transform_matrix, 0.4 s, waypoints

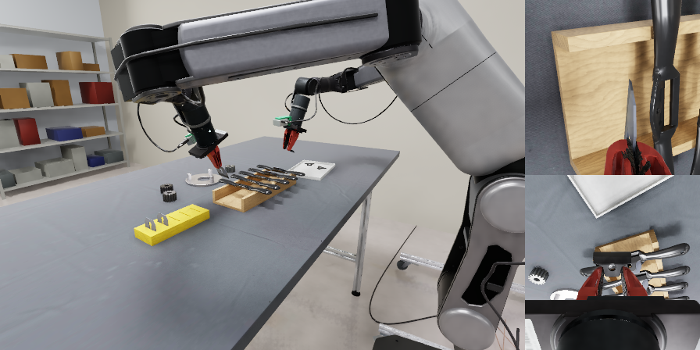R 377 -221 127, 19 29 -94, -89 45 -4, 23. L 428 136 133, 1 -47 -88, -19 -87 46, 1. Camera -85 760 353, 48 -82 -30, -86 -51 0
right matrix: -0.410 -0.892 0.190 0.377 -0.845 0.450 0.290 -0.221 -0.344 -0.042 -0.938 0.127; gripper: 0.023
left matrix: 0.981 -0.192 0.006 0.428 -0.167 -0.867 -0.469 0.136 0.095 0.459 -0.883 0.133; gripper: 0.001

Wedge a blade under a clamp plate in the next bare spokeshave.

right matrix: -0.094 -0.975 0.203 0.382 -0.727 0.207 0.655 -0.117 -0.680 -0.087 -0.728 0.126; gripper: 0.004
left matrix: 0.969 -0.238 -0.069 0.399 -0.210 -0.643 -0.737 0.002 0.131 0.728 -0.673 0.119; gripper: 0.000
